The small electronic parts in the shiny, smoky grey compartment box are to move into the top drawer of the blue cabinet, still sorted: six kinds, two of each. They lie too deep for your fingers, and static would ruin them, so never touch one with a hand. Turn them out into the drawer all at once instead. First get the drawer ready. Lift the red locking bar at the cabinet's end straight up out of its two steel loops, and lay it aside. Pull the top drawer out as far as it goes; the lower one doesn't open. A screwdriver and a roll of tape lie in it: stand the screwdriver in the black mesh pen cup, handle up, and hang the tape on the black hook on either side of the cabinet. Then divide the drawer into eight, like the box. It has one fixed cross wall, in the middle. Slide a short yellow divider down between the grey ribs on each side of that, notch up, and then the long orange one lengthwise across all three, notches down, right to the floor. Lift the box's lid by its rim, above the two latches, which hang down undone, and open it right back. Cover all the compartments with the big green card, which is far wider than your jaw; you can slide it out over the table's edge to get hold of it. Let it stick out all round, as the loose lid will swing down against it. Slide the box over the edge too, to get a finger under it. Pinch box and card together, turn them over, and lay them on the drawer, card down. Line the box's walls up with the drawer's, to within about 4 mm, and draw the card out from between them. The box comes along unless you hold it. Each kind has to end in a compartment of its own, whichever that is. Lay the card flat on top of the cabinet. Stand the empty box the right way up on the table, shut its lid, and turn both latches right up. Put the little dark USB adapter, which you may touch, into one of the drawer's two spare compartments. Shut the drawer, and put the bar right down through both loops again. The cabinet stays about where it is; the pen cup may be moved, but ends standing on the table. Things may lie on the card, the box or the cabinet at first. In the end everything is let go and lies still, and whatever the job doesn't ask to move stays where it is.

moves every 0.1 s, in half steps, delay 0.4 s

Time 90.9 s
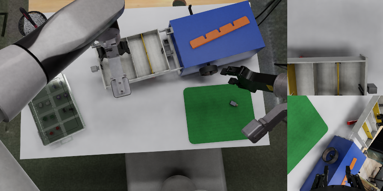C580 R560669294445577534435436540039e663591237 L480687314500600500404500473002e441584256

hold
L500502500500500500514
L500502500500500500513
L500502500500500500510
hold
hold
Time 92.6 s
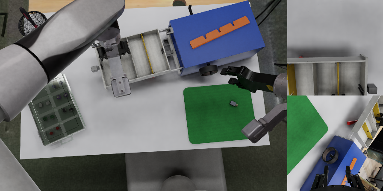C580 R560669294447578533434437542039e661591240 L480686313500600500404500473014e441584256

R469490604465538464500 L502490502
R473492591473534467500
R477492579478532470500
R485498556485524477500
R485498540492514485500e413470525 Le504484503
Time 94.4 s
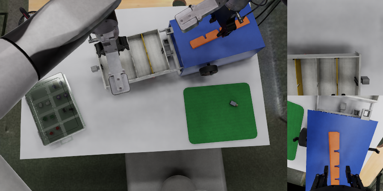C580 R555670330499600501459499591039e611585277 L480678313500600500404500473014e440579255

R502508502
R500504498
hold
hold
R500506500
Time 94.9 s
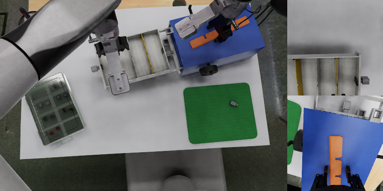C580 R555678330499600500457500590039e609587277 L480678313500600500404500473014e440578255

R500510500
R500512500
R500512500
R500514498e489490502
R500500500
R500500500500500500500
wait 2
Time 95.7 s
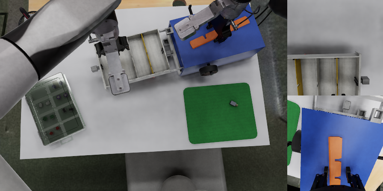C580 R555680330499600500458499591038e609587277 L480678313500600500404500473014e440578255

hold
R500504498
R500504500
R500504500500500500461
R500504498500500500461
R500504498500500500474
R500502498500500500475
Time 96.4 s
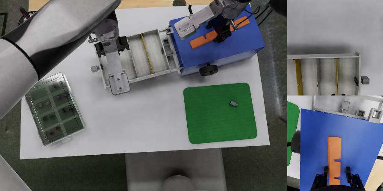C580 R555680330498600500458499591039e608586277 L480678313500600500404500473014e440578255

R500502498500500500475
R500502498500500500475
hold
hold
hold
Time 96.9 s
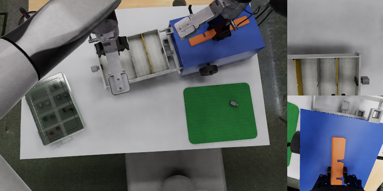C580 R554680330498600500458499591025e608586277 L480678313500600500404500473014e440578255

hold
R500480498 L512488486501506492514
R500456498 L523476471505512485514
R491424494503514509490 L538456451508522473509
R480408487503528517490 L555444432510528465500
R474426476504542527490e568470482 L567436426514530464500
R469452467503554533490e579500476 L573432423518532462500
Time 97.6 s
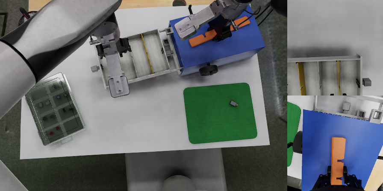C580 R555676329498600500458500591025e611584277 L483676310505600501403506478026e436578251

R472470461499556534490 L574436429518528464500e451524427
R468478458494554536490 L573444435518524466500e463528437
R469488454490552537490 L571460449514520474500
R467492454488550539490 L563468461511514482500
R472498457484544536490 L550480482506508489500
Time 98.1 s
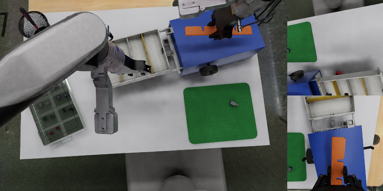C580 R548661324478597506495492600025e624581273 L500662293536593507407535506027e424577237

R474500459482540534490e531578456 L535492494503504494500
R474502461482538534490e527560458 L518498499
R475500466483536532490 L506500499
R472502461476538537490
R467502456473542542490
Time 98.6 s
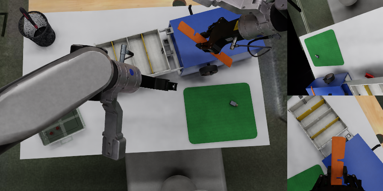C580 R538657313450585515544511589025e639603262 L517653284554584510417551523027e420580231

R468508456469540542490e529538446
R469510454467536543490e525534447
R476510462470532538490
R480514462473526532490
R484514475480518523490
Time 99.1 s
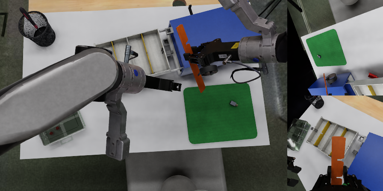C580 R529656304428566521562548562025e645617250 L517653283554584510417551523027e420580232

R489514480485510516490
R493506491492504509490
R496502497
hold
hold
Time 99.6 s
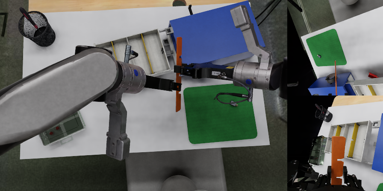C580 R524658296418551525557574536025e648623241 L517653284554584510417551523027e420580232

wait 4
L508512501
L517526505498500502500
L526540504
L528546504
L522538500496502501500
L516528499
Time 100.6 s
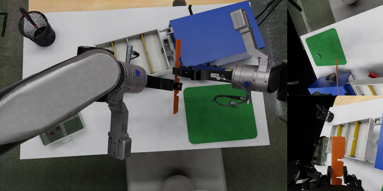C580 R524658296417550525556575535025e648624240 L519654284554584510417550523027e421581233

L508514501
L502506500
hold
hold
L498502498500500500472
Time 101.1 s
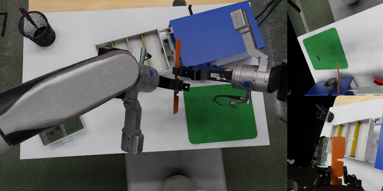C580 R524658296417550525556575535025e648624240 L524663285553584508417550523027e425584240

L498502498500500500472
L500502498500500500485
hold
hold
hold
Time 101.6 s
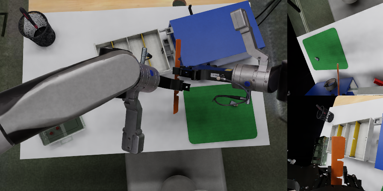C580 R524658296417550525556575535025e648624240 L524663285553585508416550523009e426584240

hold
hold
hold
hold
R500500500500500500516
R500500500500500500516
R500500500500500500513
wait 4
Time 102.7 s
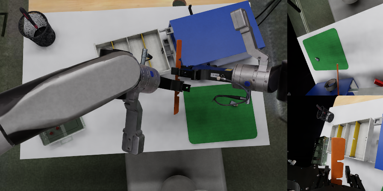C580 R524658296417550525556575535038e648623240 L524663285553584508417550524002e426584240

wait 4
R519490495
R536478490
R561474487502504500500
R573472485504506499500
R594496497512514498500 L486492510508510501498
R604514507521522497500 L475486518516522503498
R602526496521518495500 L458486534522536503498
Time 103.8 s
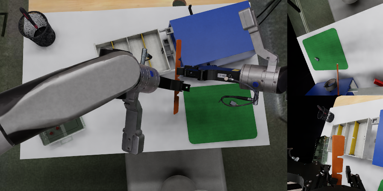C580 R530654295417549526555576535039e654618235 L524663285553584508417550523002e425584240

R589520488521510495500 L449490542523548508498
R565516486515504494500 L446496544518548513498
R545514485511500494500 L453498539516546517498
R520506491507498497500 L457500538511544522498
R507506493 L457500538508544526498
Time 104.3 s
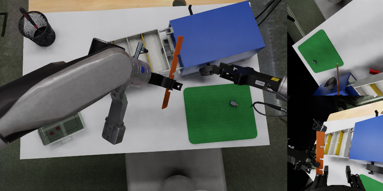C580 R552653296421543544560569540039e665604223 L518662289552585506424543548002e425583239

R501504496 L451506541504546535498
R500504498 L445512542503548543498
L446518546502544553498
L442524545501538559498e615436569
L451534539501528555498e612462558
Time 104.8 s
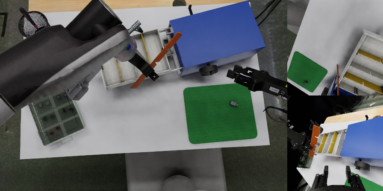C580 R559655294423542548562564545039e668596218 L503664299530595494449522583002e434577249

L454542537504520551498
L473544518501512533498
L489542504500506514498
L493522503
L500506500
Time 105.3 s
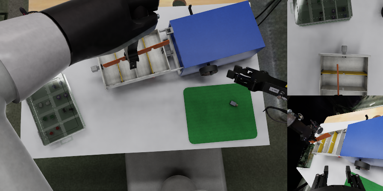C580 R559655294423542548562564545039e668596218 L489670309485599492470503595002e455566263

hold
hold
hold
hold
L500504500
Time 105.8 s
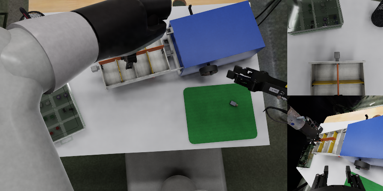C580 R559655294423542548562564545039e668596218 L487677310474596493473500596002e462569266

L498506500
L498508500498500500498
L498508500
L498510498
L498510498
L498510500
L500508500
L500508500
L500508500
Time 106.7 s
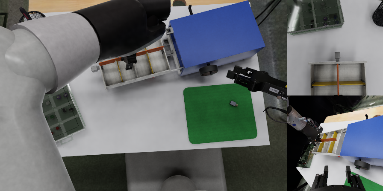C580 R559655294423542548562564545039e668596218 L487679310474596492473501596002e463571267

L500510500
L500510500
L500510500
L498510500
L498510498
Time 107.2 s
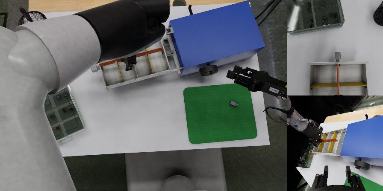C580 R559655294423542548562564545039e668596218 L487681310474596492473500596002e463572267

L496512497
L499512496
L499512496
L499512496
L499510496
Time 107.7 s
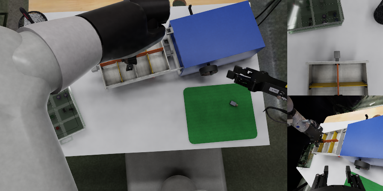C580 R559655294423542548562564545039e668596218 L487682311474596493473500596002e463573267

L499510496
L498512498
L501512496
L501510496
L501510496
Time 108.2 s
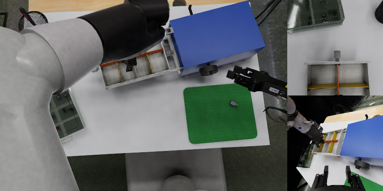C580 R559655294423542548562564545039e668596218 L487684310474596493473500596002e464575268

L501510496
L501512496
L501512496
L500500500
hold
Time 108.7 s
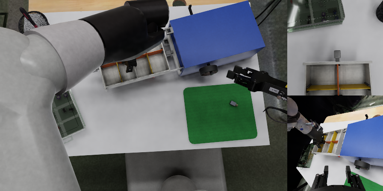C580 R559655294423542548562564545039e668596218 L487686310474596493473500596002e464576268

hold
hold
L500502500500500500514
L500502500500500500512
L500500500500498500509
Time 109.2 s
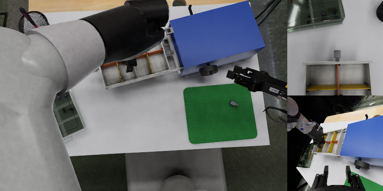C580 R559655294423542548562564545039e668596218 L487686311474596492473500596002e464576268

hold
hold
hold
hold
hold
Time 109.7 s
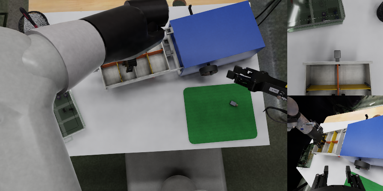C580 R559655294423542548562564545039e668596218 L487686311474596492473500596013e463575267

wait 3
L500476500
L500454500
L489436480503488484540
L479430454501478470540
L464454435503458458534
L461482425506444450515
L450498417507434457505
L446498420508428465500e381536343
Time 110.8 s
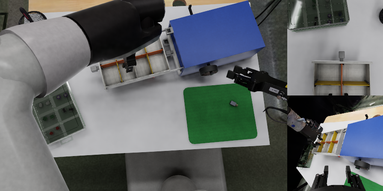C580 R559655294423542548562564545039e668596218 L485676305486598490465504594045e452572259

L443500426506428475500e415524349
L434502431505428485500
L429506426501428492500
L422510419496424497500
L420518408489422504500
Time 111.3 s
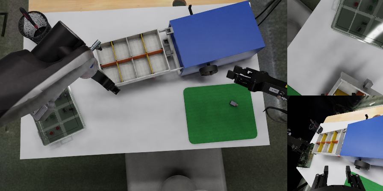C580 R559655294423542548562564545039e668596218 L474673287523597502421517559059e420578227

L415524397484422510500
L429532401482434509500
L442540408480444509500
L462544431483462507500
L478546450487476504500e500488500
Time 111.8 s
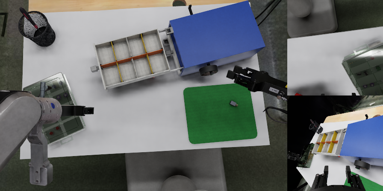C580 R559655294423542548562564545039e668596218 L455676268517598513402517499059e412582197

L486542471491486503500e498488514
L495540481494494501500
L499522492
L501508494
hold
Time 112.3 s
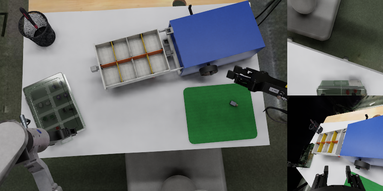C580 R559655294423542548562564545039e668596218 L443686251507600504409508460059e414582184

hold
L500512500
L500524500
L500530498
L502532498
L502528498
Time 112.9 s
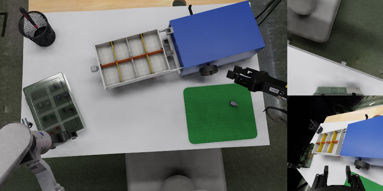C580 R559655294423542548562564545039e668596218 L443691250506600503410507458059e413582187

L500500500
L500500500500500500500
L502498502
L500496498
L502496502
